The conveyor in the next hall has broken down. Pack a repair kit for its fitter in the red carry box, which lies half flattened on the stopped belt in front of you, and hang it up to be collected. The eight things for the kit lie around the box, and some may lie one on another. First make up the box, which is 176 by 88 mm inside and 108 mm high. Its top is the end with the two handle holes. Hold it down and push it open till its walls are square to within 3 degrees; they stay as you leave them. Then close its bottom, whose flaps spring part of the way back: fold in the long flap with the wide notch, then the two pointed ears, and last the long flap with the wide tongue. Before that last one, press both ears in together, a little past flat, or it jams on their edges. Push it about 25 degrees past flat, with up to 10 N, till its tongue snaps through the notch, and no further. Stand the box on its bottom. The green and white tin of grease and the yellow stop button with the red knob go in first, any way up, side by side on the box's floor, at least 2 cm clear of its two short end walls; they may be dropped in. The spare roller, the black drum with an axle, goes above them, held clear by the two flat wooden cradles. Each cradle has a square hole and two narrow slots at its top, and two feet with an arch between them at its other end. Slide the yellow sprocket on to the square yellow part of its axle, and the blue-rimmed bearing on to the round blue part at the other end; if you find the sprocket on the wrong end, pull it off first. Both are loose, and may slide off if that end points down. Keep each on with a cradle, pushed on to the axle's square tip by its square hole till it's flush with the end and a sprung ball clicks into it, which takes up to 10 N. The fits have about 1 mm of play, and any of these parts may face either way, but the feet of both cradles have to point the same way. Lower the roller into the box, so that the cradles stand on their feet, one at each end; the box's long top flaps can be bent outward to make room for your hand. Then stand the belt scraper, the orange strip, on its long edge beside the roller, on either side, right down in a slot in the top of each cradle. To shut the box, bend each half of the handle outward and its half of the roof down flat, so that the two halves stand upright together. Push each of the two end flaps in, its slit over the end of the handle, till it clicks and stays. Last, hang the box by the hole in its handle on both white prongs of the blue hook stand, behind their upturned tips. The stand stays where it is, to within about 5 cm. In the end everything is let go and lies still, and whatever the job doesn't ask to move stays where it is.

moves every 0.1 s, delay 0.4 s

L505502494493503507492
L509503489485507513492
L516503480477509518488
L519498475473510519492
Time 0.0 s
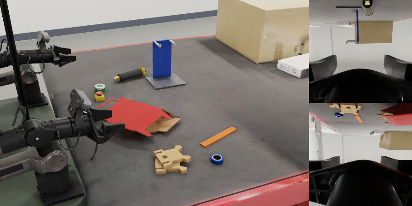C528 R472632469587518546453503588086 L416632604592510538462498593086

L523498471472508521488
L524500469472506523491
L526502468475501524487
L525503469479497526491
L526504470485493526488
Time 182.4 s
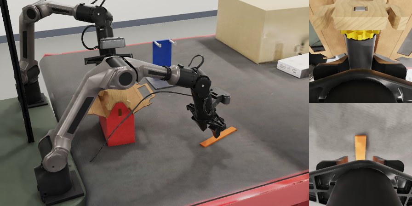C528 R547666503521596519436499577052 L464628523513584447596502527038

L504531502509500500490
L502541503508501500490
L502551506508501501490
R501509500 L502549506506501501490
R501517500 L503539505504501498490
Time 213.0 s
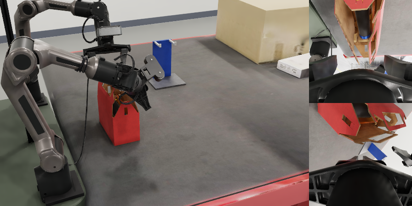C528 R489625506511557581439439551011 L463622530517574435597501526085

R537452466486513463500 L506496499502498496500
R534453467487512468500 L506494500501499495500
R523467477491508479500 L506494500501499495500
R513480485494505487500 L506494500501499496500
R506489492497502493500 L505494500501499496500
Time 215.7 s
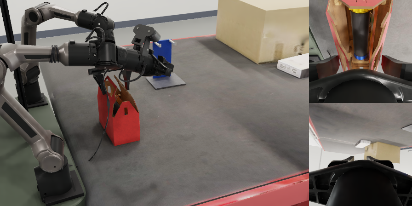C528 R509600488568545557432509573026 L467636523516589458593501537072

L499518502503501502480
L499519502503501502486
L499521503504501502484
L498521503504501502490
L499521503504501502488
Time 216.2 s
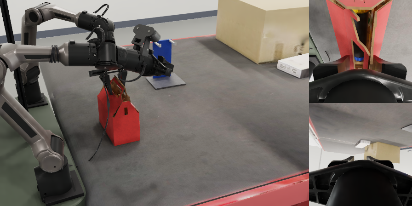C528 R509600488568545558432509573026 L468638523517589458593500538035

L499520503504501502492
L499518504503501501493
L499514504
L499511504502501500493
L499507503502501500495
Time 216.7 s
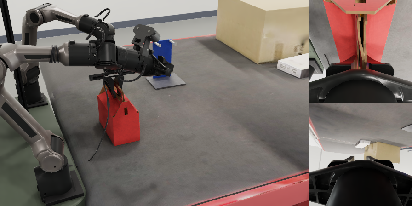C528 R509600488568545558432509573026 L468642523516590460593501538011

L499506503502501501495
L499505504502501501495
L499503504
L499502503
L498502502
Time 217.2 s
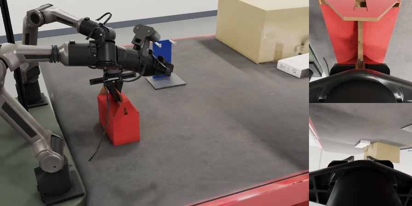C528 R509600488568545558432509573026 L468645523516590460593501538005

L498502502
L498502503
L499502503
L499502503
L498502502
L498502502
L498501502
L499501501
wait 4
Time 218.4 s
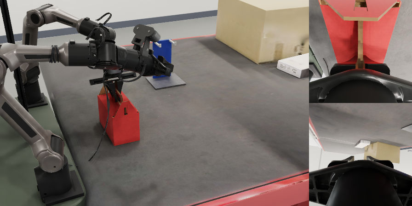C528 R509600488568545558432509573026 L468645523516591461593500537005

L499500501500500500524
L499501501500500500524
L500500500500500500516
hold
hold
hold
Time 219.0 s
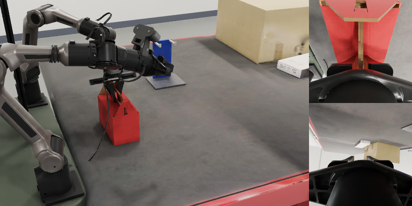C528 R509600488568545558432509573026 L467646524514591462593500536018

hold
L501486499
L500473499
R491514502496495502500 L500462500499499499500
R482529505492490505500 L499456501499499498500
R469547507487482509500 L493461514495497496500
R460557508484477511500 L487469528491496496500
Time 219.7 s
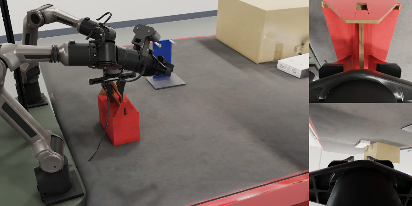C528 R509600488568545558432509573026 L467645524514592462593501536027

R453563508484471512500 L483478539487493494500
R450565508484467513500 L482485541484492493500
R450563508488466514500 L484493539484490490500
R451561508491468516500 L486499536483488489500
R457550510495475515500 L490510534485485490500
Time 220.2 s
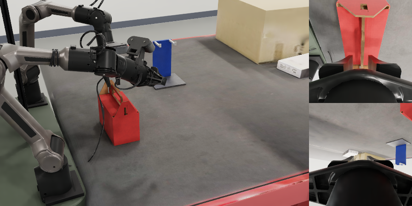C528 R500613490553558562419513557026 L464631529517589458592501539027

R461540513497480514500 L494518533487483491500
R468527518499487511500 L497525529490483494500
R473520522500492509500 L498529526493484497500
R479513517501495508500 L505523507495489499500
R485510510502498508500 L510516490496494500500
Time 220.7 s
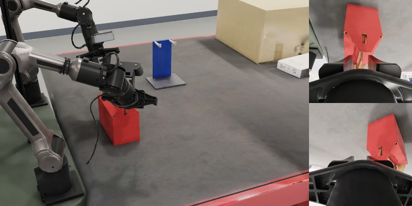C528 R485634491520574564403508522026 L456631546534577446585499552027

R487508506502498508500 L511508484497497501500
R487507505502498508500 L508508483497499502500
R486507509502498507500 L507506486498499503500
R485507512502498507500 L508504488498498502500
R486505513502498506500 L508503490498498502500
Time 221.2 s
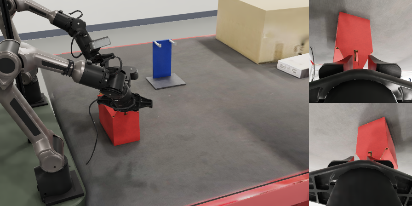C528 R481638496513576564401506514026 L456638552548571448576497565027

R488504512501499505500 L507503492
R489504510501499505500 L506503493
R489504508501499505500 L506503493
R490504507501499505500 L506503493
R490504507501499505500 L507503494
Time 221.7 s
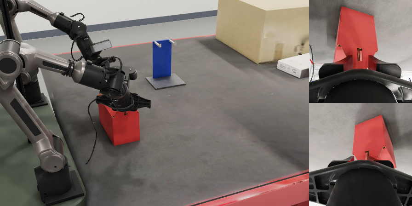C528 R479639498511575565401504513026 L457639547548571447575498566027

R490504507501499504500 L507504494
R490504507501499504500 L507504494
R491504505501499504500 L506504495
R492503504501499504500 L505503496
R492503503501499504500 L505503497
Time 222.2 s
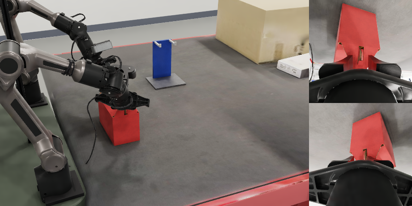C528 R478639501511575565401503513026 L457639545547571447575499566027

R492503503501499504500 L505503498
R492503503501499504500 L505503498
R492503502501499504500 L505503498
R493503502500499503500 L504502498
R494502501 L502501499
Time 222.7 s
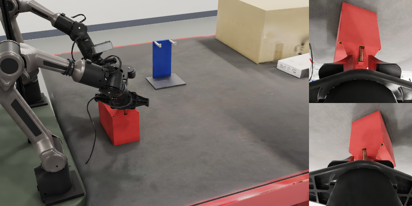C528 R477639501511575565401503514026 L458640545547571447575499566027

R496501501
R497501500
R498501500
hold
hold
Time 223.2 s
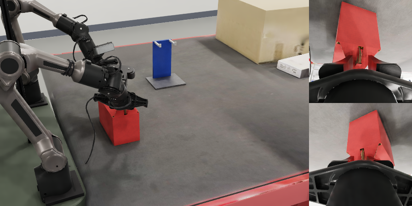C528 R476640502509575565401500514026 L459640544547571447575499566027

R499501501 L501500498
R499501503 L501500497
R499501503 L502500496
R500501504 L502500496
R501501504 L502501496
R502502504 L501501497
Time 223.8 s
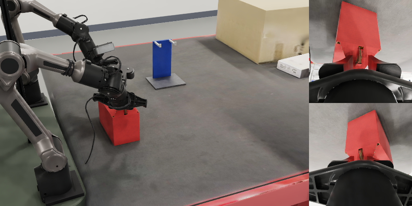C528 R475640503508575565401499513026 L459640544547571447575500566027

R502502503 L501500498
R503501502
R504500501
R504500501
R504500501 L498500503
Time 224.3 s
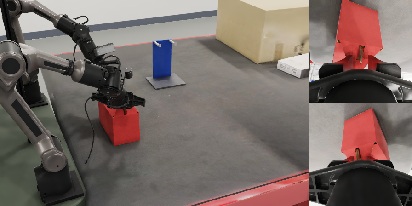C528 R474640504506576565401499511026 L460641543547571447575500566027

R504500501 L497499506
R505499497 L496498509
R505497493 L493499511
R506497490 L491489513
R506497488 L489479514
